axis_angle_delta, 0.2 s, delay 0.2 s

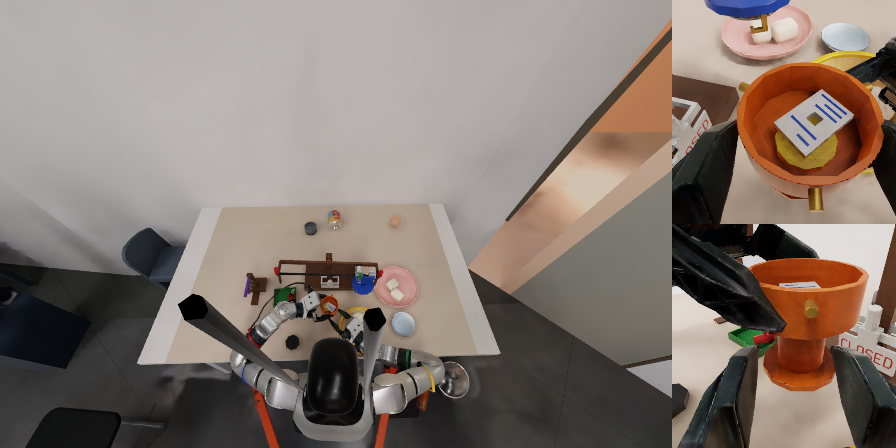R 251 13 137, 65 76 -2, 76 -65 1, 41. L 274 36 166, 31 -85 -43, -94 -33 -3, 67. Camera -71 -6 1077, 63 2 -78, 3 -100 0

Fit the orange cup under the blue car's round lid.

right position: 1.5 1.3 -0.3; rotation: -0.38 0.68 -0.63 1.6; gripper: 4.2
left position: 0.0 0.0 0.0; gripper: 2.6
